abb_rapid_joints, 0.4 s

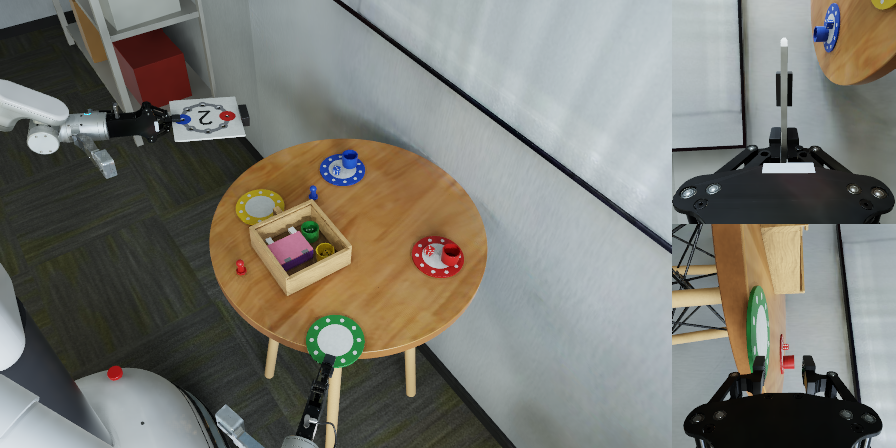R joints 51 44 -125 -56 -16 -11 -70, 449 -241 32, 73 68 -6, 7 0 100, 30. L joints 29 64 12 -94 38 -2 33, 426 375 149, 96 -25 -9, -9 2 -100, 4. Camera 223 -614 911, 35 56 -75, 86 -51 2
T_ROB_R: MoveAbsJ [51.2,44.4,-125.0,-55.5,-16.1,-11.3,-69.5], vmax, fine, tool0;
T_ROB_R: g_MoveTo 30.4;
T_ROB_L: MoveAbsJ [29.3,63.8,11.8,-94.0,38.3,-2.5,32.8], vmax, fine, tool0;
T_ROB_L: g_MoveTo 4.0;

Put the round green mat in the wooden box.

T_ROB_R: MoveAbsJ [45.4,39.9,-121.4,-45.6,-17.8,-12.4,-72.8], vmax, fine, tool0;
T_ROB_R: g_MoveTo 29.7;
T_ROB_L: g_MoveTo 0.0;
